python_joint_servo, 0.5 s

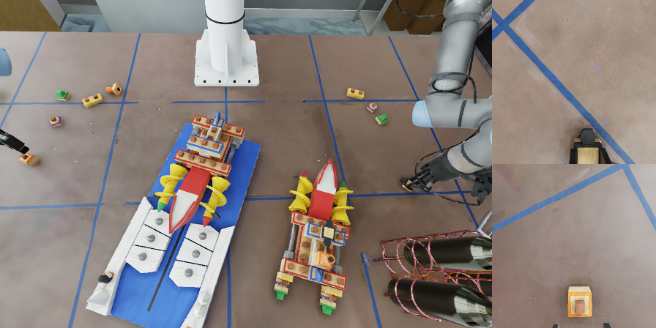R joints 60 -99 98 -62 126 67, 426 -639 76, 1 0 -100, -44 -90 0, 50. L joints -62 -105 -72 -120 -129 -85, 573 612 24, 0 -1 -100, 73 -68 1, 30. Camera 795 8 705, -42 7 -91, 6 100 5
right.servo_j([1.047, -1.727, 1.715, -1.080, 2.192, 1.166])
right.gripper.move(0.050)
left.servo_j([-1.089, -1.831, -1.255, -2.093, -2.249, -1.478])
left.gripper.move(0.030)

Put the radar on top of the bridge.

right.servo_j([1.048, -1.727, 1.715, -1.080, 2.193, 1.165])
left.servo_j([-1.143, -1.808, -1.555, -1.772, -2.269, -1.292])
left.gripper.move(0.000)
